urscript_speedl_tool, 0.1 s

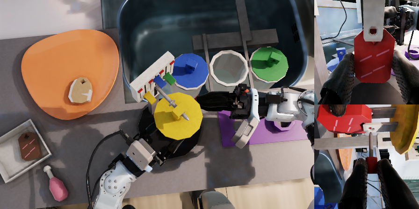R 91 659 187, -100 3 8, -3 -100 7, 13. L 36 694 139, 72 -12 69, 69 1 -72, 42. Camera 803, 0 97 26, 100 0 0

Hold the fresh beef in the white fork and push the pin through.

speedl(in_tool([0.008, -0.007, 0.001, 0.02, 0.04, 0.01]), a=5) # right
rq_move(255) # right
speedl(in_tool([0.026, -0.003, 0.004, 0.00, 0.00, 0.00]), a=5) # left
rq_move(153) # left
